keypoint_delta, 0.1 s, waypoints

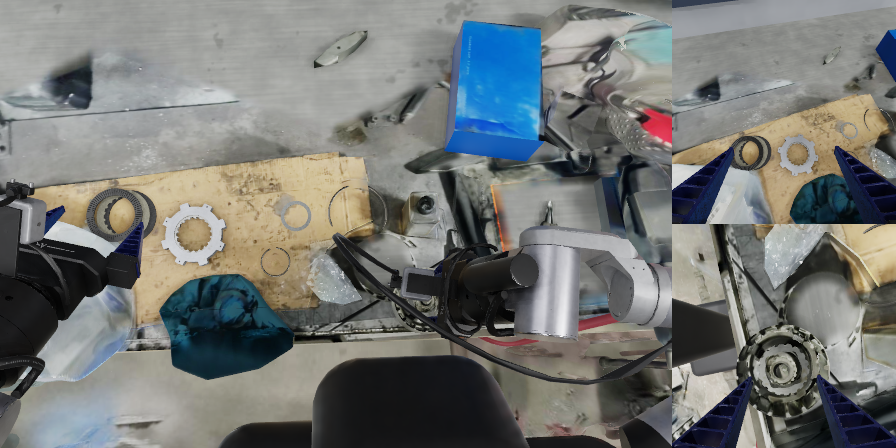R 153 873 114, -35 93 6, 14 -1 99, 66. L -296 660 182, 18 58 79, 98 -2 -21, 103. Camera 941, 0 97 26, 100 0 0

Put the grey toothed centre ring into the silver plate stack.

R501503500499499494500499503
